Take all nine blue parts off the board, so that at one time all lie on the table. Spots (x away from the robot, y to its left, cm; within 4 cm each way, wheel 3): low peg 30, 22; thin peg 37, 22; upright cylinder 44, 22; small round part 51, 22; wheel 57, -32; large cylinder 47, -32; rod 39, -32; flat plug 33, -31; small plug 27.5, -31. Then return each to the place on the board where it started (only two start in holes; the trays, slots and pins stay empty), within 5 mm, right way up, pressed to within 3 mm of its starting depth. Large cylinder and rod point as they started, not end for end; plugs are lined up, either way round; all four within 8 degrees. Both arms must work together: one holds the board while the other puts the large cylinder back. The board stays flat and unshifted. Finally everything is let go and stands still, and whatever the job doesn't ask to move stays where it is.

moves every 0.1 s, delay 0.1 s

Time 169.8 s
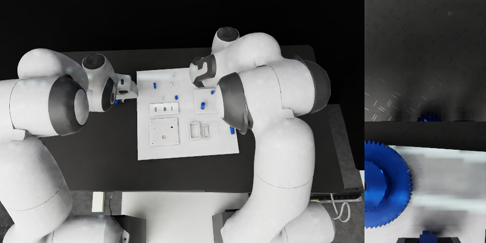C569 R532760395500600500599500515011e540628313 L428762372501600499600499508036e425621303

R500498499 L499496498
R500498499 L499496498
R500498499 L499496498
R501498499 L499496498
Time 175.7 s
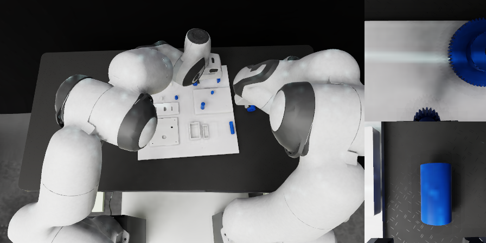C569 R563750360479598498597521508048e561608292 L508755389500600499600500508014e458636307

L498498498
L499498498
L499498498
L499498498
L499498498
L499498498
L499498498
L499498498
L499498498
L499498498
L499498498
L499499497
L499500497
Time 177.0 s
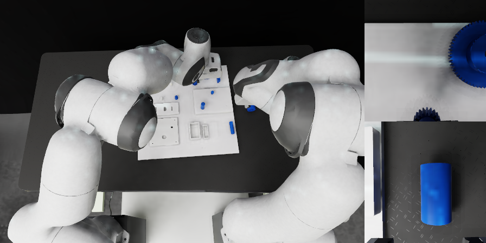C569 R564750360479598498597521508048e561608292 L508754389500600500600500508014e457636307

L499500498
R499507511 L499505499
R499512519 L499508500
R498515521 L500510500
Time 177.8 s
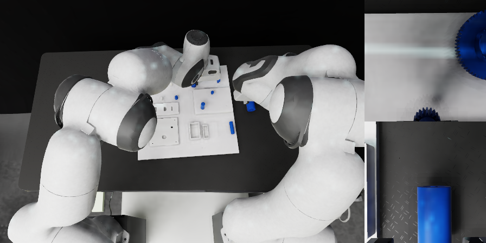C569 R563754366478598499597522508048e562612298 L507756387499600498600501507014e457635306

R498516508 L504512505
R498514506 L504512505
R499513504 L504513506
R499513503 L504513506
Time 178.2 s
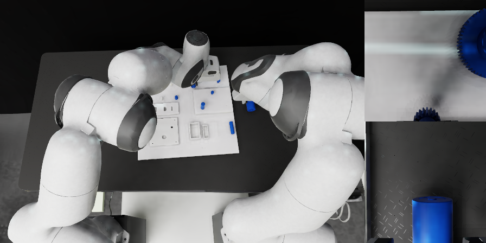C569 R563757367478598499597522508048e563615301 L506756387499600498600502507014e457635306

R499513502 L505514506
R499510502 L505513506
R499507502 L505512506
R499505502 L505512507
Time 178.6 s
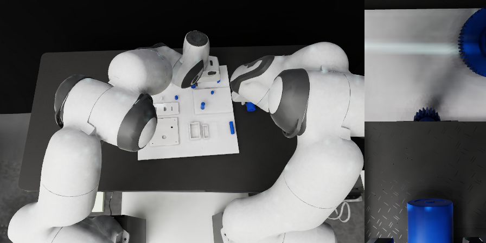C569 R563760367478598498597522507048e563617303 L506757387498600498600502507014e458636307

R499503502 L505511507
R499503502 L504511506
R499502501 L504508506
L504504506
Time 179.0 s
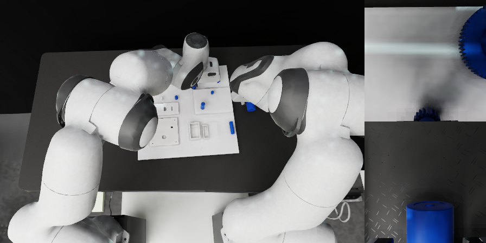C569 R562761368478598499597522508048e563617304 L507759387500600499600501507014e458637307

L503500505
L502500503
hold
hold
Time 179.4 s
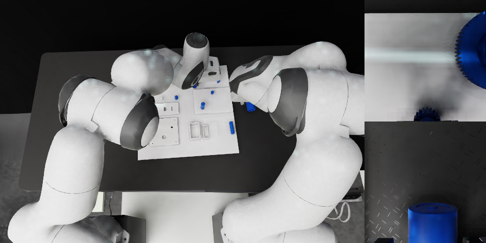C569 R562761368478598498597522508048e563618304 L508759389500600500600500508014e458638308

hold
L499500498
L499500498
L499500498
L499500498
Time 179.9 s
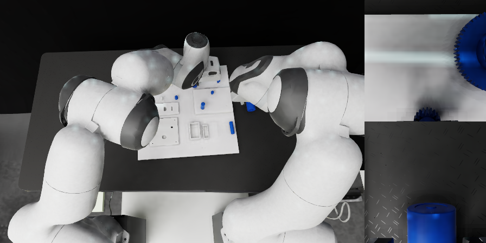C569 R562761368479598498597521507048e563618304 L508759389500600500600500508014e458638308

hold
hold
hold
L499500499500500500519
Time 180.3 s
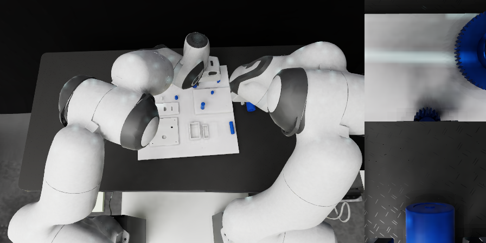C569 R562761368479598498597521508048e563618304 L508759389500600500600500508014e458638308

L500500499500500500519
L500500499500500500518
hold
hold
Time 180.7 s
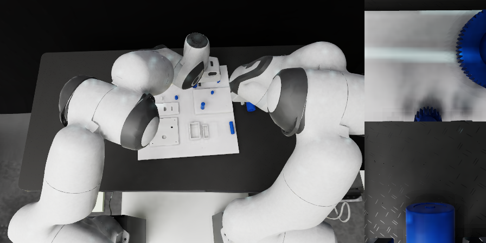C569 R562761368479598498597521508048e563618304 L507760388500600499600501507034e458638308

L500498500
L500498501
L500492501
L500486501
L496477494
L491468488
L479468469
L467471452
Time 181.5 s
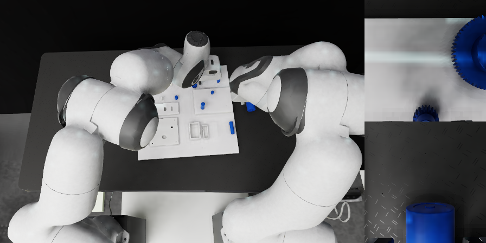C569 R562761368479598498597521508048e563618304 L507756388500600500600500507034e457634306

L456477437499500500478
L449482429500499499478
L446486426500499499493
L446488425501499499510
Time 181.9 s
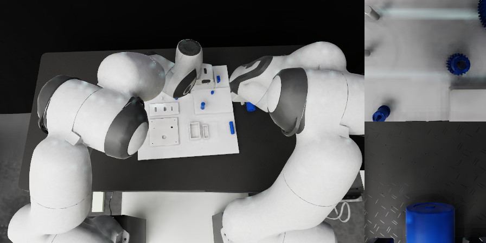C569 R562761368479598498597521508048e563618304 L497752372499600499600501507010e453623298

L447489425
L448489426
L449489427
L450488428
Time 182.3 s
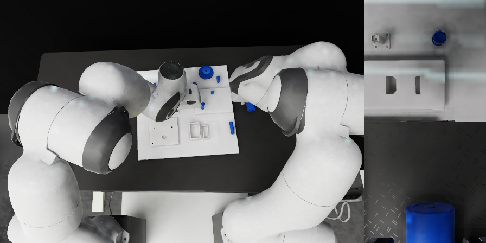C569 R562761368479598498597521508048e563618304 L486753354498600499600502508010e449615290

L450490429
L450492430
L453498434
L456503438
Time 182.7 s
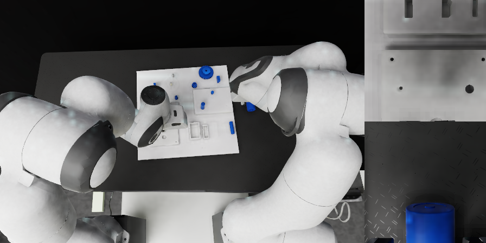C569 R562761368479598498597521508048e563618304 L473753334499600498600501508010e444608283

L467511453
L477518467
L489518481
L497519490
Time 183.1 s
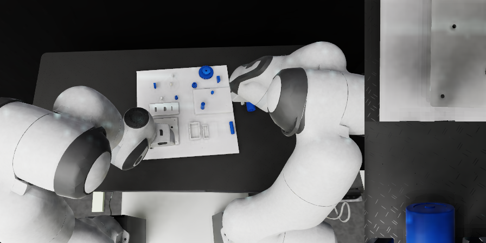C569 R562761368479598498597521508048e563618304 L463757320499600499600501509010e443607281

L502516495
L503512496
L503507498
L504504500
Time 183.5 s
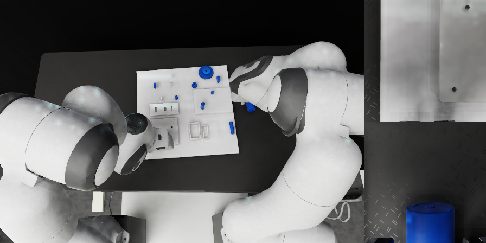C569 R562761368479598498597521508048e563618304 L462761319499600499600501509010e445609283

L504503501
L504502501
L503503500
L503503500
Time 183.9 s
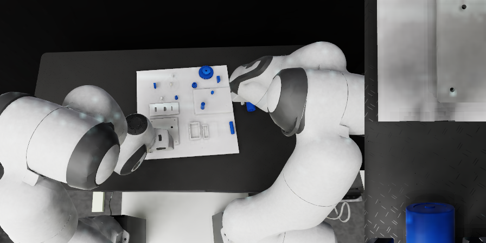C569 R562761368479598498597521508048e563618304 L463761319499600500600501507010e445609284

L502503500
L501502500
hold
hold
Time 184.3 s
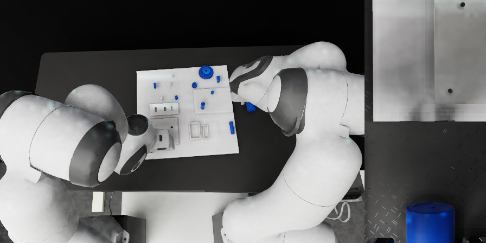C569 R562761368479598498597521508048e563618304 L463762319500600500600500508010e446610285

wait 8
L500500499
hold
hold
hold
L499507498
L499509497
L498511497
L498512496
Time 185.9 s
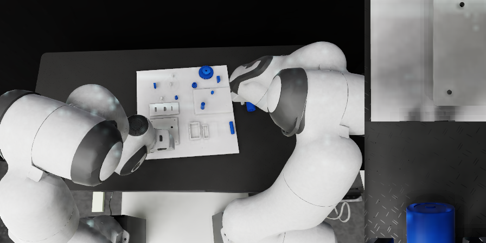C569 R562761368479598498597521508048e563618304 L463762319500600501600500508010e446610285

L498509497
L498508498
L498509499
L498509499
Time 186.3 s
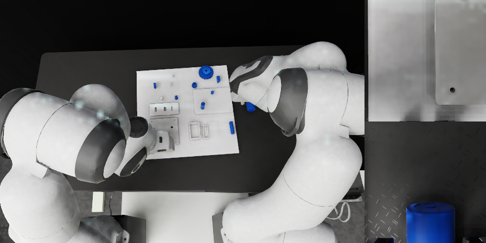C569 R562761368479598498597521508048e563618304 L463763318500600501600500507010e447611286

L498510498e501504506
L498510498e501504506
L498511498e501504506
L498512498e501504505
L498512498e501504505
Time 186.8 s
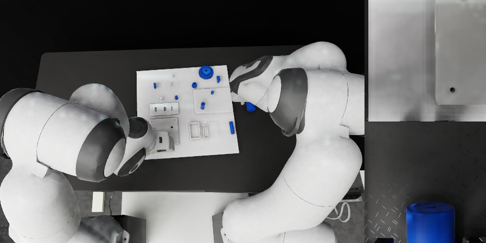C569 R562761368479598498597521508048e563618304 L463763318500600501600500508010e447611287

L498513498e501504505
L498513498e501504505
L498513498e501504505
R500500500500499500460 L498513498
R500500500500499500460 L498513498
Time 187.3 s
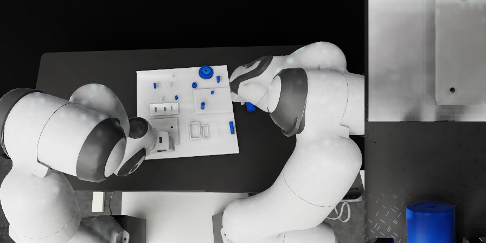C569 R562761368479598498597521508040e563618304 L463763318500600501600500508010e447611287

R500500500500499500467 L498513498
R500500500500499500469 L498513498
R500500501500499500469 L498513498
R500500501500500500469 L498513498
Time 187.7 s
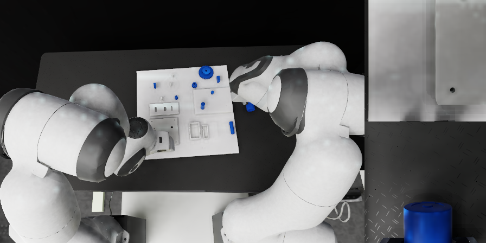C569 R562761368479598498597521508032e563617303 L463763318500600501600500508010e447611287

R500494501 L498513498
R500488501 L498513498
R498475499 L498513498
R495465497 L498513498
R480461485 L498513498
R465461475 L498513498
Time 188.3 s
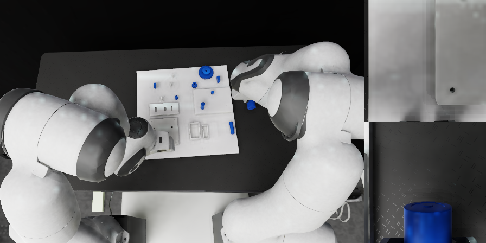C569 R562754368478598498597522508032e561613299 L463763318500600501600500508010e447611287

R448470463 L498513498
R437479457 L498513498
R433489454 L498513498
R434496455502502499490 L498513498
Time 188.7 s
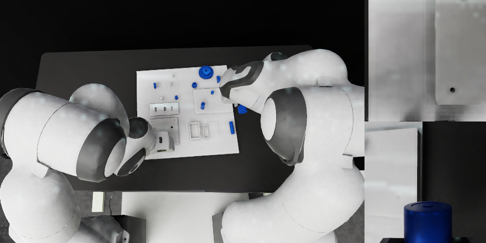C569 R546746356479598495597522509032e555606289 L463763318500600501600500508010e447611287

R439503458503503499490 L498513498
R444507462503503499490 L498513498
R456513471503503500490 L498513498
R466519479503503500490 L498513498
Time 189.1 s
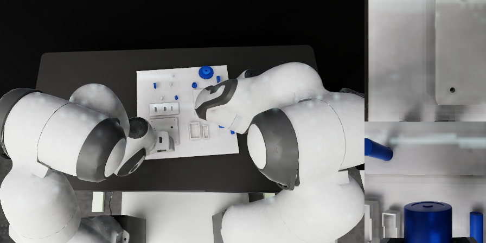C569 R528748342479598496597521510032e549604284 L463763318500600501600500508010e447611287

R481520490502503500490 L498513498
R490522498502503500490 L498513498
R496520503 L498513498
R497517505 L498513498
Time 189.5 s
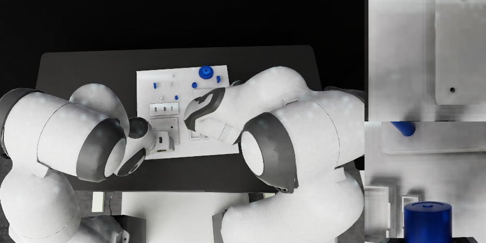C569 R525750338480598497598520509032e547604285 L463763318500600501600500508010e447611287

R496513506 L498513498
R496510507 L498513498
R495509508 L498513498
R495508507 L498513498
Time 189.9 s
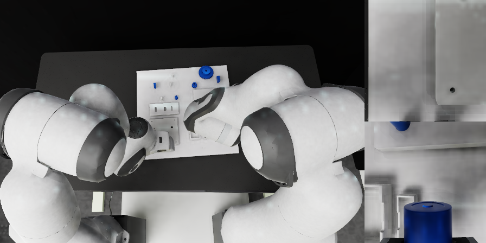C569 R525752338480598497598520508032e547605287 L463763318500600501600500508010e447611287

R496507506 L498513498
R498505504 L498513498
R500503503 L498513498
L498513498
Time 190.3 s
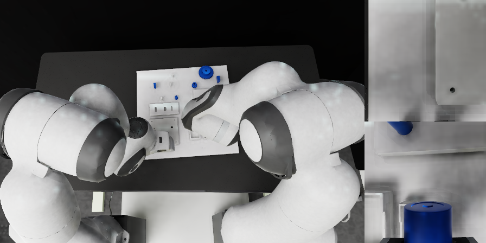C569 R523754339479598498598521507032e547607290 L463763318500600501600500508010e447611287

R501498500 L498513498
R501497499 L498513498
R501497499 L498513498
R500497499 L498513498
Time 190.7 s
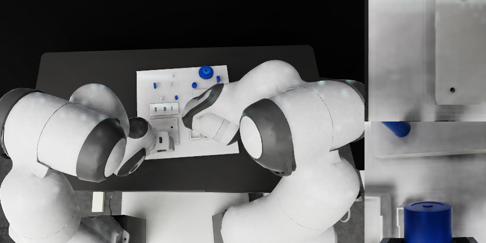C569 R524755340479598498598521507032e547607291 L463763318500600501600500508010e447611287

R501497499 L498513498
R501497499 L498513498
R501497499 L498513498
R501497499 L498513498
R501497499 L498513498
R501497499 L498513498
R501497498 L498513498
R501498498 L498513498
R501498497 L498513498
R500499497 L498513498
R500500496 L498513498
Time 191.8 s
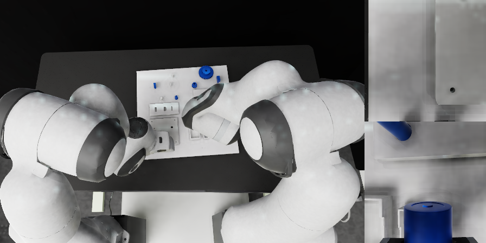C569 R524754340479598499598521507032e547607290 L463763318500600501600500508010e447611287

R500500497 L498513498
R500500498 L498513498
R500504499 L498513498
R499507499 L498513498
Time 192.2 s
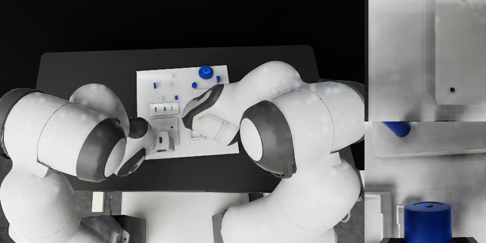C569 R524754340479598499598521507032e547607290 L463763318500600501600500508010e447611287

R499510500 L498513498
R500513500 L498513498
R500515501 L498513498
R500516502 L498513498
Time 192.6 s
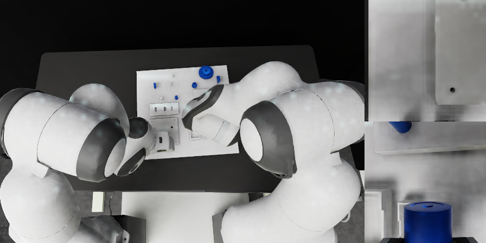C569 R524754339479598498597521508032e547607290 L463763318500600501600500508010e447611287

R500517503 L498513498
R500518503 L498513498
R499517504 L498513498
R499515505 L498513498
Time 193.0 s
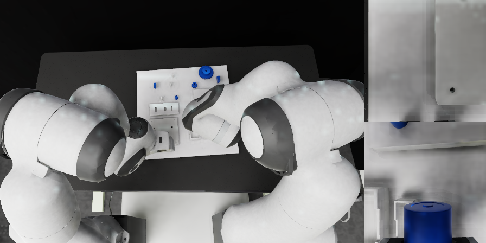C569 R524756338479598498598521508032e547608291 L463763318500600501600500508010e447611287

R499513505 L498513498
R498512506 L498513498
R498512506 L498513498
R498512506 L498513498
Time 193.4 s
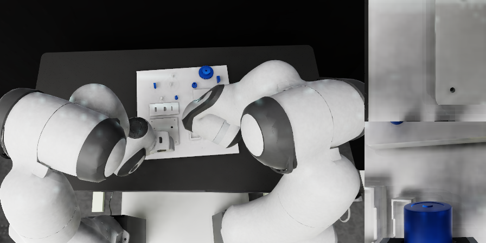C569 R524756338480598498598520508032e548608292 L463763318500600501600500508010e447611287

R498512506 L498513498
R498510505 L498513498
R498507504 L498513498
R499504502 L498513498
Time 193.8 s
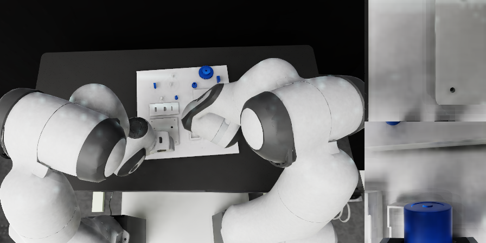C569 R524759339479598498598521507032e548610295 L463763318500600501600500508010e447611287

L498513498
L498513498
L498513498
R500498499500499500517 L498513498
R500498499500499500517 L498513498
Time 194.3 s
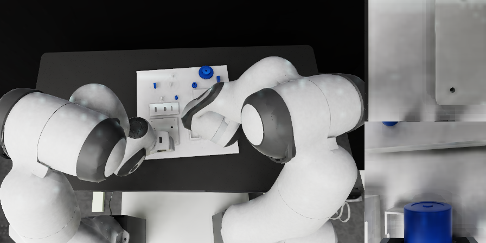C569 R524760340479598498598521507032e549611297 L463763318500600501600500508010e447611287

R500498499500500500517 L498513498
L498513498
L498512498
L498512498
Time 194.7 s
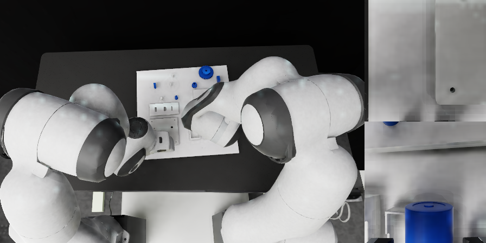C569 R524760340479598498597521507048e549611297 L463763318500600501600500508010e447611287

L498512498
L498512498
L498512498
L498512498
L498512498
L498512498
L498512498
L498512498
L498512498
L498512498
L498512498
L498512498
L498512498
L498512498
L498512498
L498512498
L498512498
R500494499 L498506498
R500488499 L498500498
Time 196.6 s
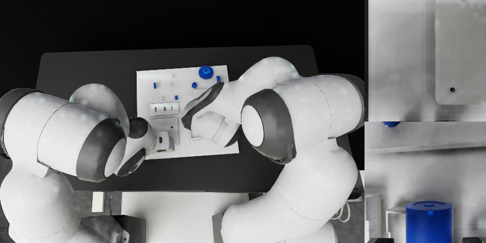C569 R524759339479598498598521507047e548610296 L463763318500600501600500508010e447611287

R503476500 L497485498
R506467500 L497471499
R523461497501499496500 L480459503
R540459495501498493500 L461448508
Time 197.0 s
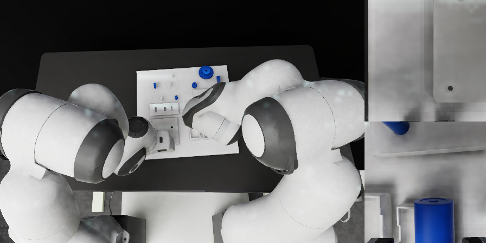C569 R524754340478597498597522506047e548607290 L464762318500600500600500508010e445610285

R555461491501498491530 L439446512499500500540
R563464488500498491530 L423447511499501501540
R566467488500499491517 L417452509499501501540
R568469488500499491500 L419456506499501501532
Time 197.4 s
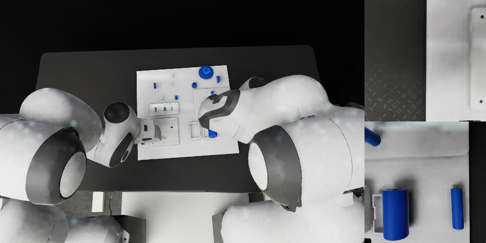C569 R542741338485599499599515506079e549600273 L446748325500600499600500509056e432601272

R566472490501499490500 L428461504499501500521
R563474491501498490500 L434464504499501500508
R553478493500498490500 L445469503
R545481494500498491500 L453473502
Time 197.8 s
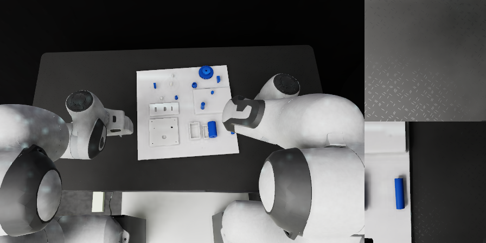C569 R561733336494600499600506506077e551597262 L424739328499600499600501509076e427598260

R533486496500499493500 L466479502
R524490498500498495500 L476483501
R514495499500498497500 L486488499498503499500
R508498500500498498500 L492491497498503499500
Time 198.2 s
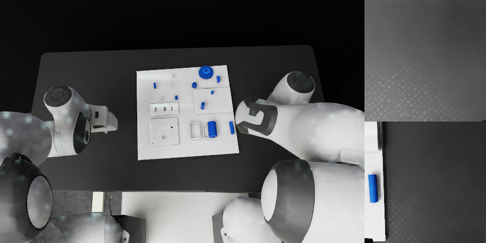C569 R568730335498600500600502505077e551596257 L416735329499600500600501510076e426597255

R506499500500498498500 L495492496499503499500
R505500500500497498500 L496493496
R505500501500497498500 L496493496
R505499501500497498500 L496493496
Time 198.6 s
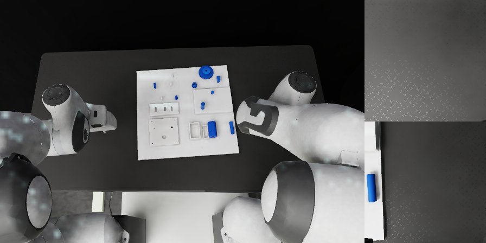C569 R569730335498600500600502506077e551596256 L416735329499600499600501509076e425597255

R504499501 L496493496
R502499502 L498494497
R500500502 L500496497
R499500502 L502499498
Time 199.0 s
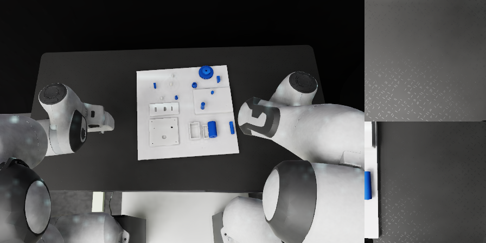C569 R570730335500600499600500507077e552596256 L414733328499600499600501507076e426597253

R498500503 L503501497
R499500502 L503503497
R500500502 L503503497
R500500502 L502502499
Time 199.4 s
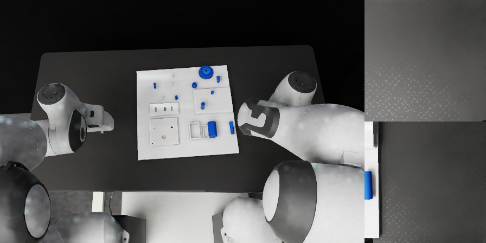C569 R570730335500600499600500508077e552596256 L414733328500600498600500507076e426596252

R501500502
R501500502
hold
hold
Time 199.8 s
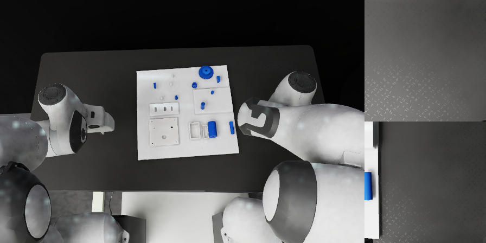C569 R570730335500600500600500508077e552596256 L415733328500600498600500507076e426596252

hold
hold
hold
hold
hold
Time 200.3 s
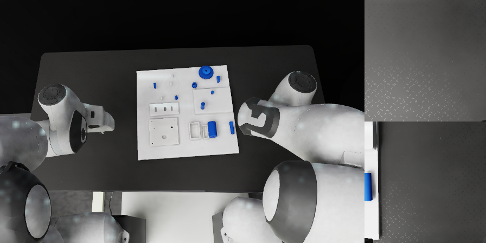C569 R570729335500600500600500508077e552596256 L415733328500600499600500507076e426596252

hold
hold
hold
hold
